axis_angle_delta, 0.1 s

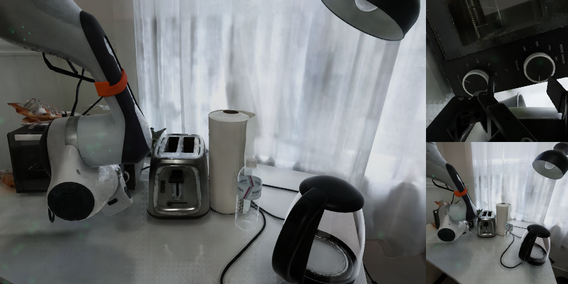R 607 158 135, 86 45 -22, 33 -17 93, 61. Camera 56 -310 440, 90 29 -33, 32 -95 4

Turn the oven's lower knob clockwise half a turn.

position: -0.6 -0.2 -4.6; rotation: -0.91 -0.41 0.04 11.2; gripper: 6.2
